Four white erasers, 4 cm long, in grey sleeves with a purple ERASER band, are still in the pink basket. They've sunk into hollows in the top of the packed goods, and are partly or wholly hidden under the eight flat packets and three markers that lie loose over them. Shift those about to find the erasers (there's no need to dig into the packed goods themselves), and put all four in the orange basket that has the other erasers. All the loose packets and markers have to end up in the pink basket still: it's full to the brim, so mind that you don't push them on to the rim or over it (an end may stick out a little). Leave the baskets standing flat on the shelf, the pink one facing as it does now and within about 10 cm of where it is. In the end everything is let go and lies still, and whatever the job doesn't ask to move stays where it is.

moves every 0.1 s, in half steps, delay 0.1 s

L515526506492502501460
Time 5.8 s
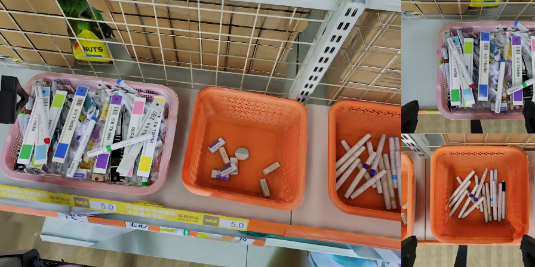C568 R589630294505589545599501488090 L415629317506588546599500487090

L528552512486504500460
L539574518478506501465
L541580516476504502485
L541576514478502503492
L540574510482500505500
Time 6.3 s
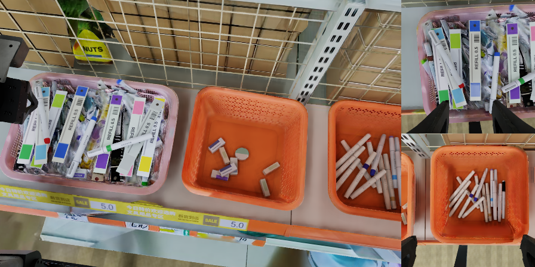C568 R589630294505589545599501488090 L422641319508593535598499481036

L539574504483500507500
L538576500481500509500
L538576496481500509500
L533578493479500511500
L529578490479500511500
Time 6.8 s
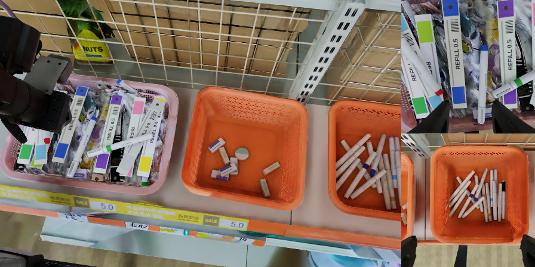C568 R589630294505589545599501488090 L431656319505598522597501476036

L525574488480500513500
L515554490485498510500
L507546491490498503500
L499540492494498499500
L499540492493500497500
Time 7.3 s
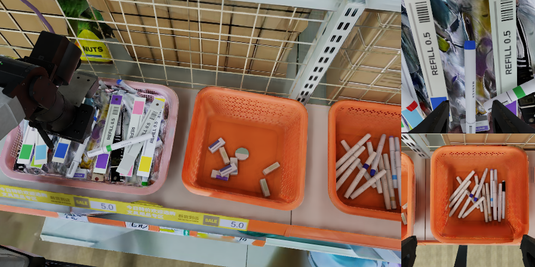C568 R589630294505589545599501488090 L436669317500599512596503473036

L501528494495500497500
L501524496493500497500
L499524494490500500500
L497526492486500500500
L496528488486500502500
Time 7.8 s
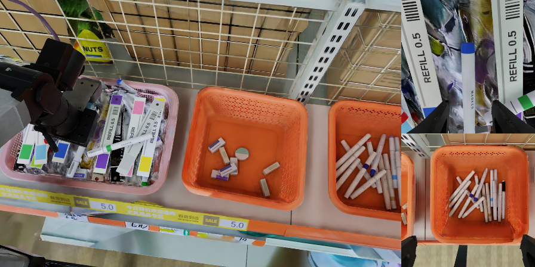C568 R589630294505589545599501488090 L437673317501599511596502473036

L496526488486498502500
L496524486486498502500
L496520486486500502500
L496514486488500502500
L496508488492500501500
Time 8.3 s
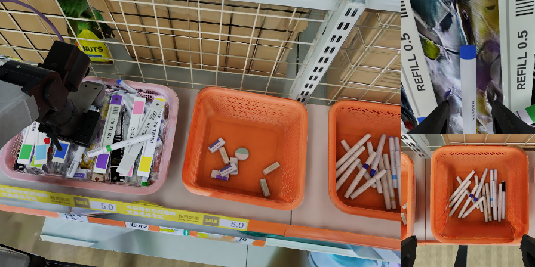C568 R589630294505589545599501488090 L437677317500600506596502473036

L498506488494498499500
L496506488494498499500
L496506488494498501500
L496504486492500501500
L496504486492500501500
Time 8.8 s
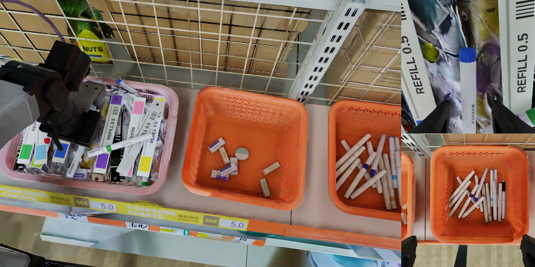C568 R589630294505589545599501488090 L437677318500600506596502473036

L496504486492500501500
L496504486492498501500
L496504486492498501500
L496504486492500501500
L496504486492500501500
L496504486492500501500
L496510486492498501500
L496514486492498501500
L496514486492500501495
L496512486492500501495
L496510486492500501494
L496510486492498501494
L496510486492498501494
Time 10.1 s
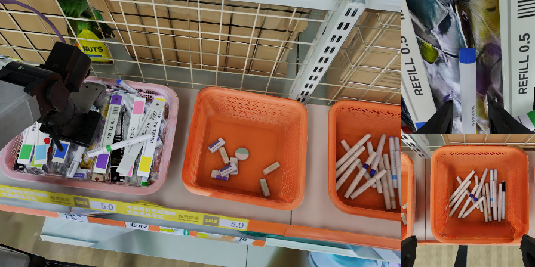C568 R589630294505589545599501488090 L437678318500600506596502473029

L496508486492500501494
L496508486492500501494
L496508486492500501494
L496508486492498501494
L496508486492498501494
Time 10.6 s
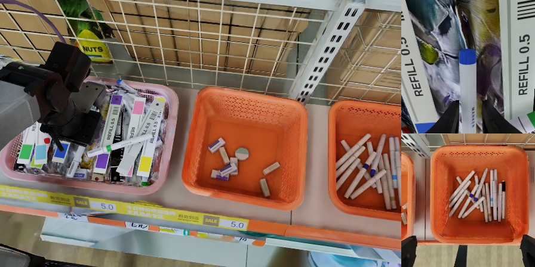C568 R589630294505589545599501488090 L437678318500600506596502473018

L496508486492500501494
L496508484492500501495
L496508484492500501495
L496508484492498501495
L496508484492498501495
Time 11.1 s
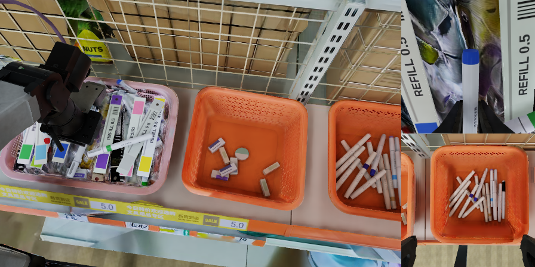C568 R589630294505589545599501488090 L437678318500600506596502473012

L501488510494496501507
L509468535498494502500
L515466558497490505500
L515474560495488505500
L509490543489488508500
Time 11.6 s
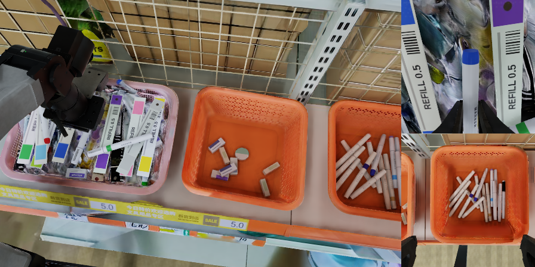C568 R589630294505589545599501488090 L439674326501600509597502475012

L502500524485488510500
L500498514485490510500
L498504502487494506500
L497510490488496504500
L493518483488498502500
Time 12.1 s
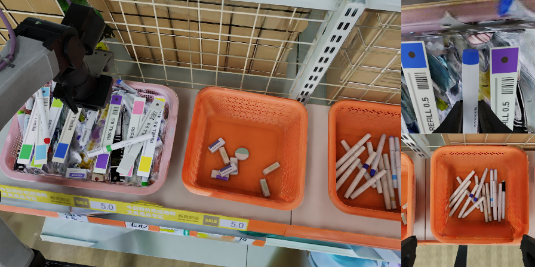C568 R589630294505589545599501488090 L441674334498600506598503479012

L495520481490498500500
L495526481490500498500
L497528482490500498500
L500522486491500497500
L499514490491500497500
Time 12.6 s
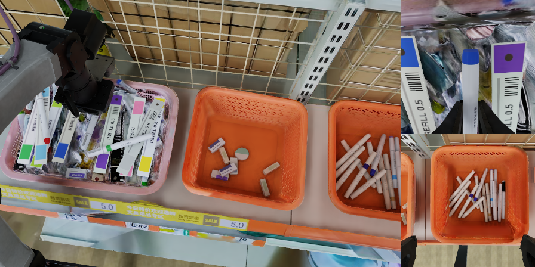C568 R589630294505589545599501488090 L441677333499600504598502479012

L496512488492500499500
L496510488492500499514
L494510489492500501512
L494510487492500501507
L494510487492500501500
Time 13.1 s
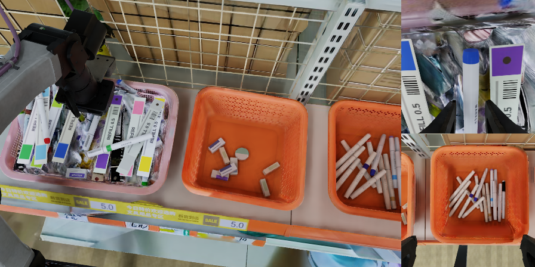C568 R589630294505589545599501488090 L441677333500600504598501478024

L494510487492500501500
L494510487492500501500
L494508487490498501500
L494508487492498501500
L494508489492498501500
L496506488492498501500
L496506488492500501500
L496506488492500501500
L496506488492500501500
L496506488492498501500
L496506488492498501500
L497504490494498501500
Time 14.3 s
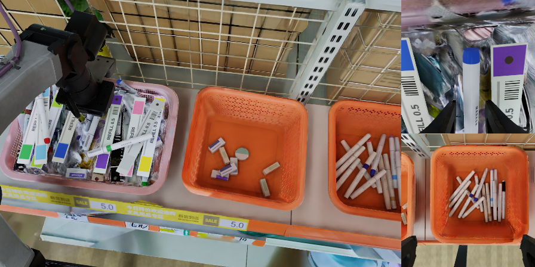C568 R589630294505589545599501488090 L441678333499600503598501478024

L497502490
L497500492
L497502492
L497500492
L497500492
L497502490
L497502490
L497502490
L497502492
L497502490
L497454494511500494500
L497408496527500490500
L492380473535496489526
L488366449539494488526
L482410424525492492514
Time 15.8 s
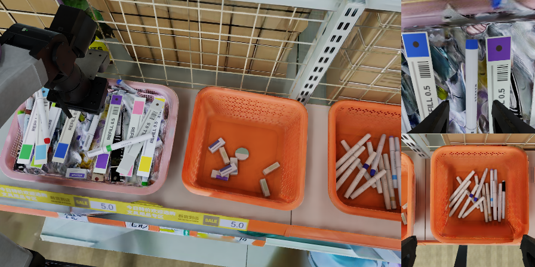C568 R589630294505589545599501488090 L441668331503599514598500479043

L481460412512488496500
L478496408502486500500
L484502436500488500500
L485494440506488499500
L483492438510488499500
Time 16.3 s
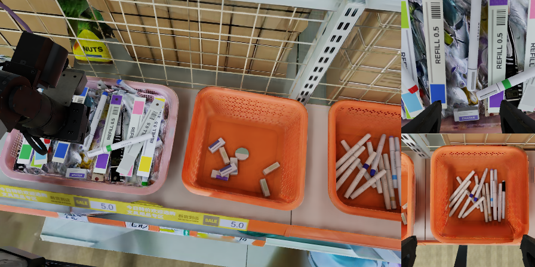C568 R589630294505589545599501488090 L436661315505598520599498485050

L476496423510486499500
L481492444510488499500
L486510462500490502500
L490530477491492505500
L493544479483494509500
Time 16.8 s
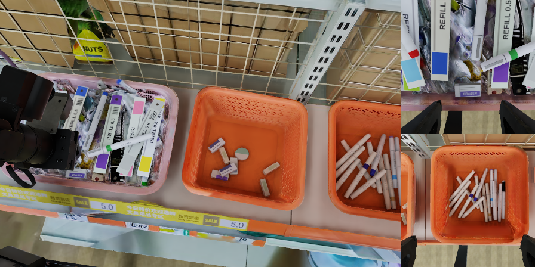C568 R589630294505589545599501488090 L433662303505597523599497490050

L493538483485494508500
L494526489491496505500
L497520492
L497516496498498500500
L500518500
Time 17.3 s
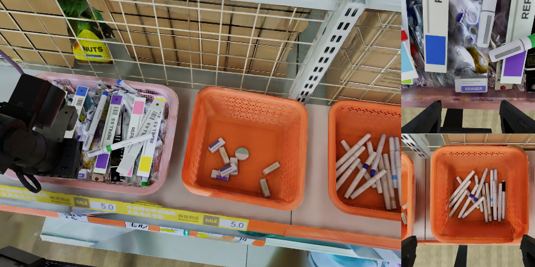C568 R589630294505589545599501488090 L432669300501599513600500492050

L503516504502500498500
L507516503501502496500
L507516505501502494500
L507512505
L505506505
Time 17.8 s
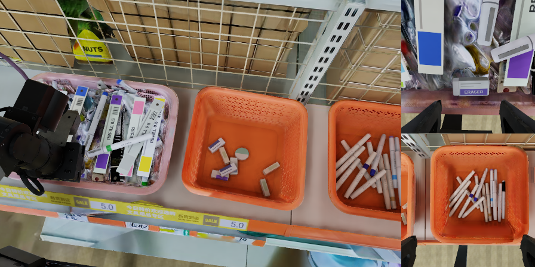C568 R589630294505589545599501488090 L433672299502599512600499491050

L505502505
L503500504
hold
hold
hold
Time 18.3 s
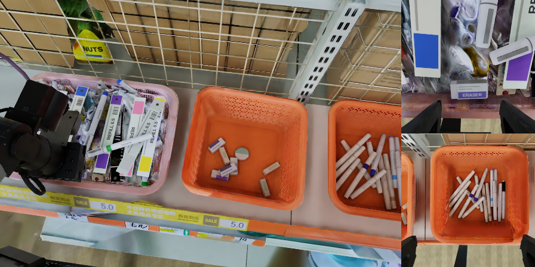C568 R589630294505589545599501488090 L433673299503599512600498491050

hold
L500510500496500501500
L500522498488500504500
L499532496483500507500
L497534496483500507500
L497526496486500504500
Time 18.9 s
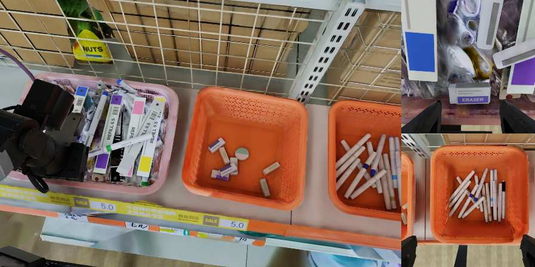C568 R589630294505589545599501488090 L433676299501600506600499491050

L500518498490500503500
L499518496490500503500
L499518496490500503500
L497518496488500504500
L499514496492500503500
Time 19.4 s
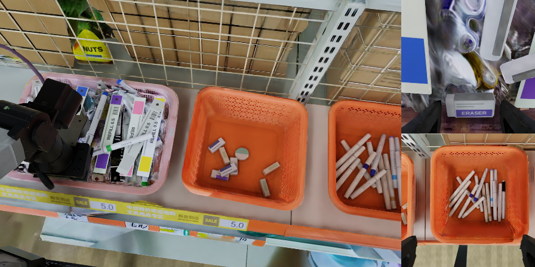C568 R589630294505589545599501488090 L433681299499600500600501491050

L499504496
L500496498
L500496498
L500496498
L500496498
L500496498
L500496498
L500496498
L500496498
L500496500
L500496500
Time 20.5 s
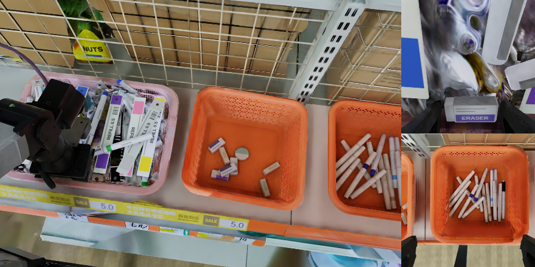C568 R589630294505589545599501488090 L433682299498600497600501491050

L500496502
L501496504
L503496504
L503496504
L503496504502500500495
L501496504502500500495
L501496504502500500490
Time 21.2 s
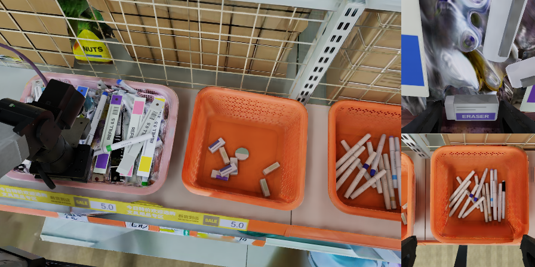C568 R589630294505589545599501488090 L433682298498600496600501491047

L501496504502500500490
L501496504502500500490
L501496504502500500490
L501496504502500500495
L503498504502500500495
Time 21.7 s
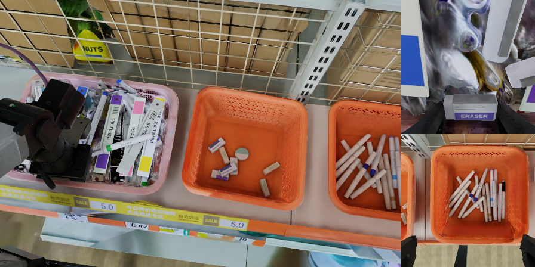C568 R589630294505589545599501488090 L433682298498600496600501491041

L503468508517500493495
L504440512533500489505
L506410515548500485500
L510400515552502482500
L527422528535506489500
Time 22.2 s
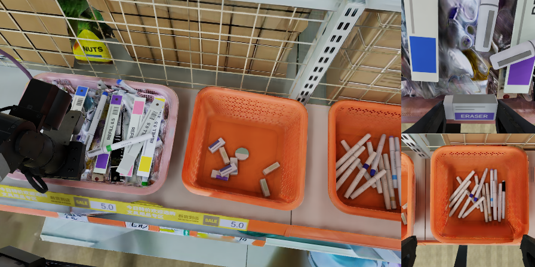C568 R589630294505589545599501488090 L433672300504599514600497491041

L543446546517510493500
L560466562506514499500
L541484546502508500500
L545494544500508500500
L550494549500508500500
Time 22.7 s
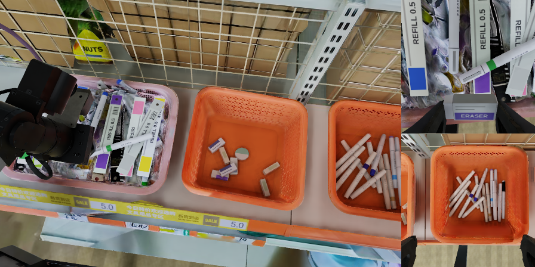C568 R589630294505589545599501488090 L441662307509597522598495483041

L568496563498512502500
L556500550498510502500
L555500544500508502500
L559498544502508500500
L574498551502510500500
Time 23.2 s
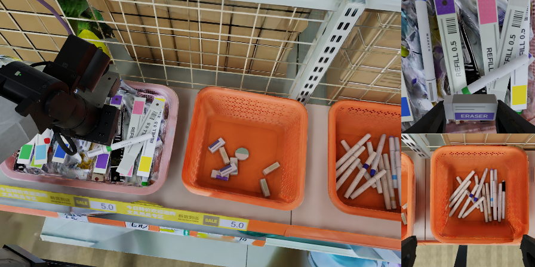C568 R589630294505589545599501488090 L452661316509598519597496475041

L559502542502508500500
L560504535504508501500
L566504535504508499500
L581502540506510499500
L566504535504508499500
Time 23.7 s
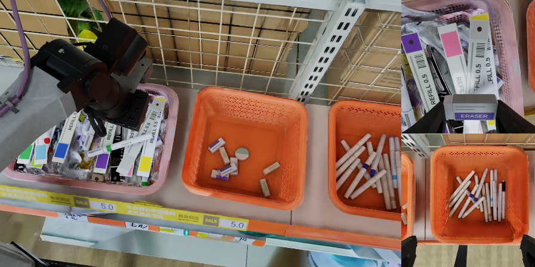C568 R589630294505589545599501488090 L466661324511598519594496466041

L563506529504508499500
L569504528506508499500
L583502530508510497500
L568506522506508499500
L567508518506508497500
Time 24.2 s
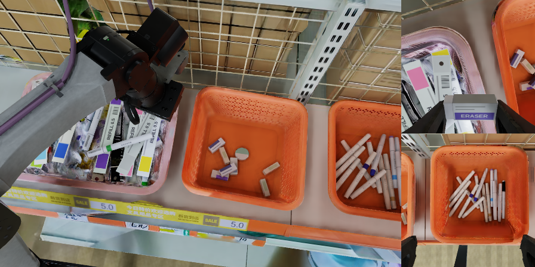C568 R589630294505589545599501488090 L481660328515597521591495458041

L571508518506508497500
L586506521508508497500
L571508516506508497500
L572512509506508497500
L572512505506508497500
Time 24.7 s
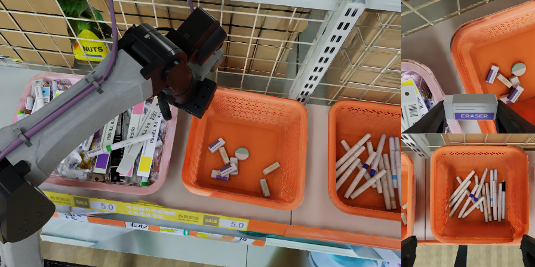C568 R589630294505589545599501488090 L496660330519596522587495450041

L588510507507510495500
L572514507506506497500
L569528500504506499500
L566540498502506502500
L576548497502508502500
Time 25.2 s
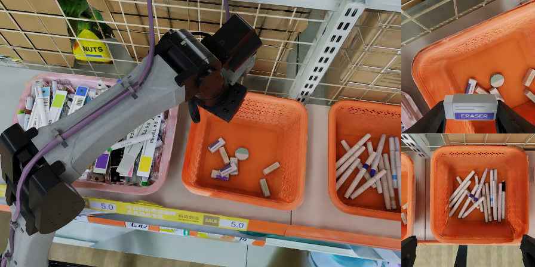C568 R589630294505589545599501488090 L510661330523594523583494444041

L563544499502506502500
L548560497499504504500
L535572501495502509500
L535586503496502511500
L527576504495500509500
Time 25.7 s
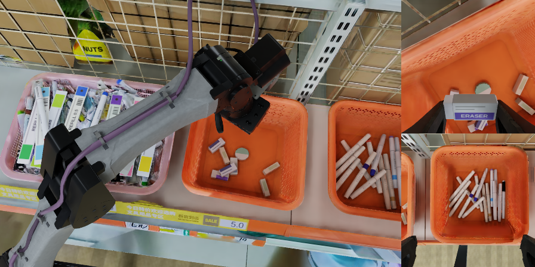C568 R589630294505589545599501488090 L521671328522595520579495439041

L510580500494498511500
L506572499496498511500
L504570501495498509500
L502570502495498509500
L502566502495498509500
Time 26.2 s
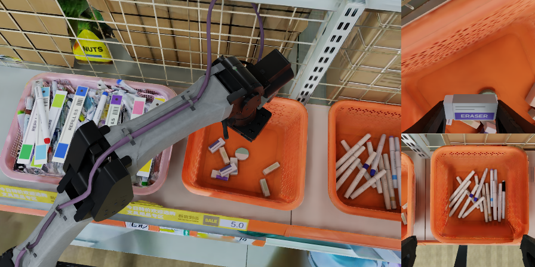C568 R589630294505589545599501488090 L522683327515598515579498439041

L503552504497498507500
L503548504
L505540505498500500500
L505538507
L503542504496502499500
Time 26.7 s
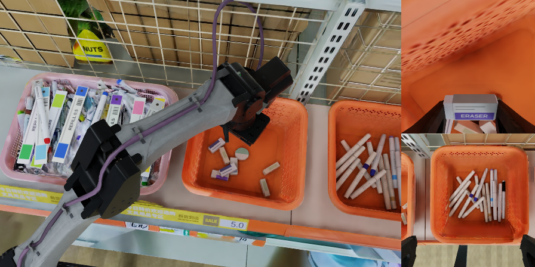C568 R589630294505589545599501488090 L522689327512598513579498439041

L502548500
L500550500494504501500
L500548502
L500542502
L498538502
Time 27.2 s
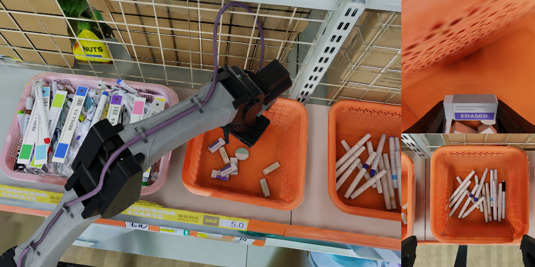C568 R589630294505589545599501488090 L522692327513598512578497438041

L499534504496500501514
L499534504496500501510
L497534505496500501506
L497532505
L496532503
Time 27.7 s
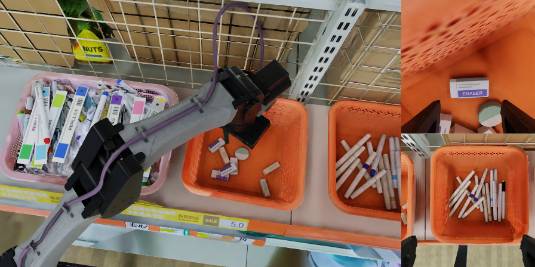C568 R589630294505589545599501488090 L522692327514598512578496438052

L496532503
L496532503
L496532503
L496532503
L496532503
L496532503
L496532501
L496528501
L498524502
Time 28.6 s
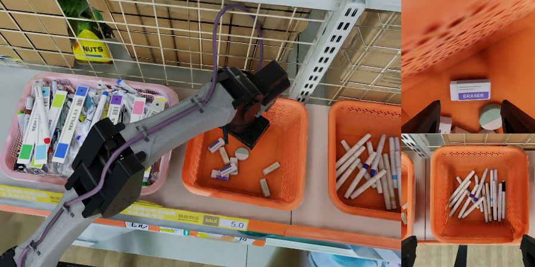C568 R589630294505589545599501488090 L522693327514598511578496438052

L498520502
L498520502
L498520502
L498520502
L498520502
L498520502
L498520502
L498518500
L498516500
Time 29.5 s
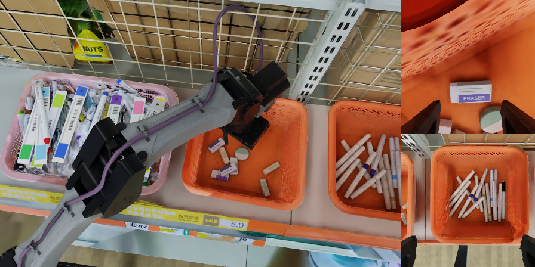C568 R589630294505589545599501488090 L522694327514598511578496438052

L498514500
L498514500
L498514500
L498514500
L498514500
L498514500
L496514499
L495512497
L493512497
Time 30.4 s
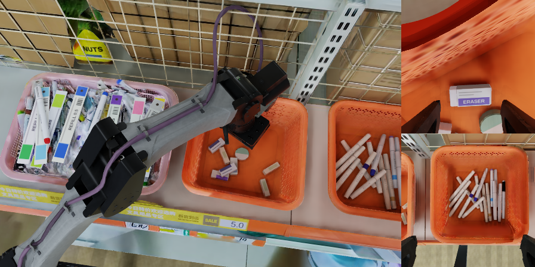C568 R589630294505589545599501488090 L523694328514598511578496438052

L493512495
L500466500503500495500
L505420505510500486500
L505374505515500480500
L505330509522500472500
L510340511522500472500
L487338510523500476500
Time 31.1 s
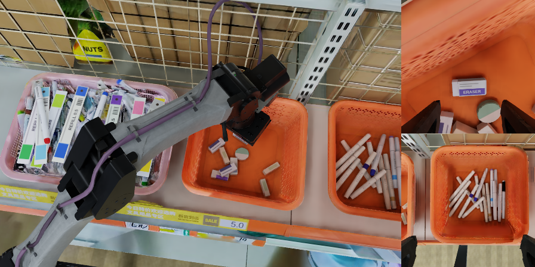C568 R589630294505589545599501488090 L523685328520597515578494438052

L465350509519500481500
L435382514515498490520
L420402518511496494520
L409422516510496499511
L438442507508498499500
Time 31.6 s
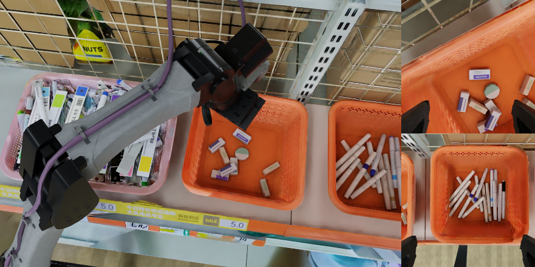C568 R589630294505589545599501488090 L514666331526594523579493439071

L438452505506500501500
L434456508506498501500
L417458511505496503500
L433454510506496501500
L433450510508496499500
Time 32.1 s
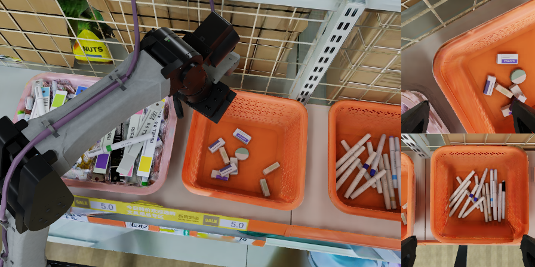C568 R589630294505589545599501488090 L500666334520596522581496442071

L430454504506496499500
L416458505506496501500
L436456508508496499500
L434458506508494499500
L432460502506494501500
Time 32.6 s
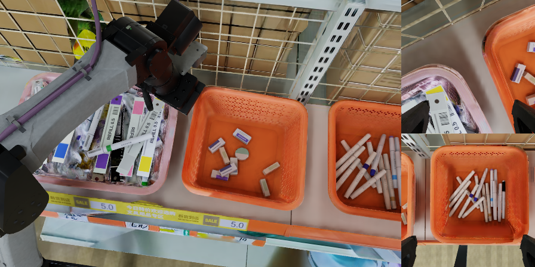C568 R589630294505589545599501488090 L485665337516596521584498446071

L417462500504492501500
L434460502506494501500
L431460498506494501500
L428462495506494501500
L416466490506492501500
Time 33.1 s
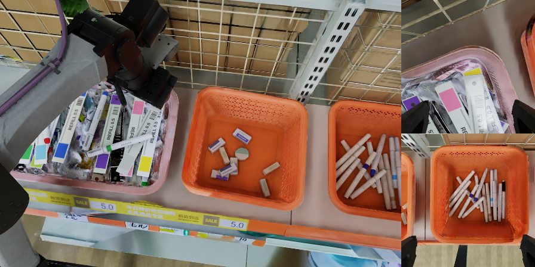C568 R589630294505589545599501488090 L471664338512597520587500451071

L432464494506492501500
L434462492508492501500
L432464490506492501500
L417468484504490501500
L434466490506492501500
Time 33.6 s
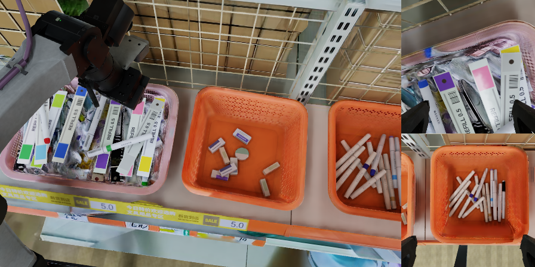C568 R589630294505589545599501488090 L457664337508598519590501457071

L433468486506490501500
L432470480506490501500
L419472474507488503500
L435470482506490501500
L436468479508490501500
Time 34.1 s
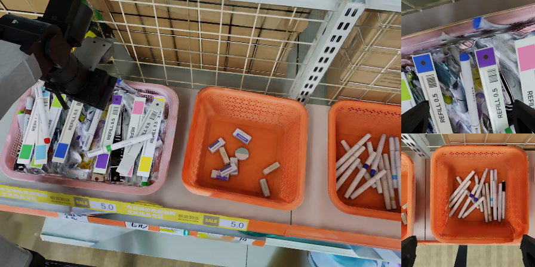C568 R589630294505589545599501488090 L441664335505598518594502466071

L436472475507490503500
L422476465505486503500
L438472475506490501500
L439474471507490503500
L438478465507488503500
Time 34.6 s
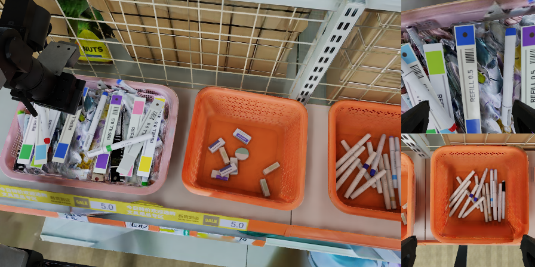C568 R589630294505589545599501488090 L427663332502598518597503475071

L425480457505484503500
L443476468507488503500
L458494474498492502500
L470512478492494503500
L470524476488494502500
